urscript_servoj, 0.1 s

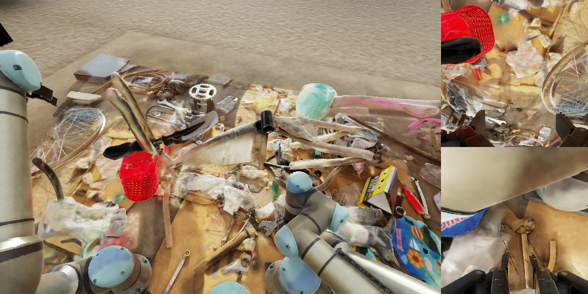R joints -53 -45 -151 -87 88 21, 178 -341 91, -16 -14 -98, -29 95 -9, 26. L joints 110 -107 81 -90 -99 17, 378 528 564, 46 0 -89, -1 100 0, 88. Camera -121 -48 960, 65 2 -76, 4 -100 1
servoj([-0.9317, -0.7820, -2.6270, -1.5224, 1.5445, 0.3641]) # right
rq_move(179) # right
servoj([1.9125, -1.8738, 1.4060, -1.5699, -1.7320, 0.3045]) # left
rq_move(0) # left

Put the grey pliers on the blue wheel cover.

servoj([-0.9232, -0.8643, -2.6458, -1.4592, 1.5603, 0.3573]) # right
rq_move(178) # right
